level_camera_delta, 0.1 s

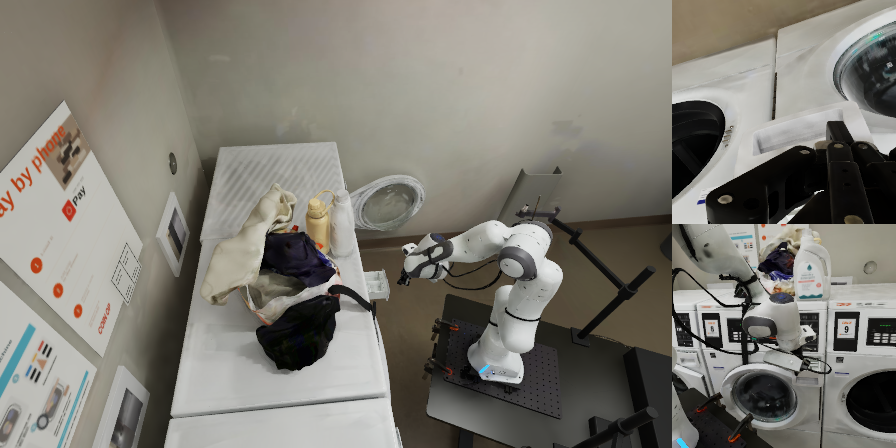R 299 1408 978, -31 95 4, -22 -3 -98, 0. Camera 1170, 0 72 69, 100 0 0

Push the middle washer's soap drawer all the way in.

R489525526504496503501
